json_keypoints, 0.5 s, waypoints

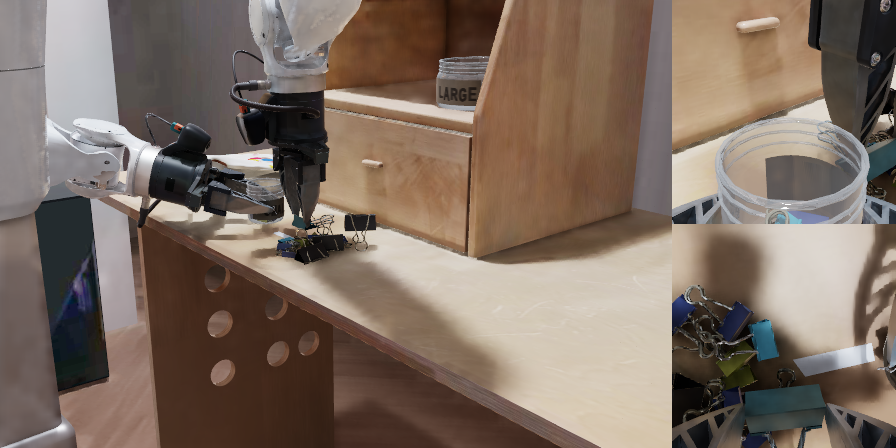R 389 -5 36, 1 0 -100, 23 97 0, 35. L 381 73 35, 69 -68 -26, -70 -71 0, 50. Camera -197 -792 323, 61 74 -29, 77 -64 -1
{"right": {"points": [387.7, -4.6, 155.7, 382.2, -31.7, 35.6, 394.8, 22.3, 35.7]}, "left": {"points": [298.8, 154.7, 65.8, 356.5, 48.2, 35.2, 405.6, 97.6, 35.0]}}

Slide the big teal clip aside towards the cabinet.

{"right": {"points": [433.1, 1.7, 143.2, 428.4, -22.4, 23.2, 440.0, 25.6, 23.3]}, "left": {"points": [298.7, 154.8, 65.9, 370.9, 62.8, 35.2, 391.2, 83.3, 35.2]}}
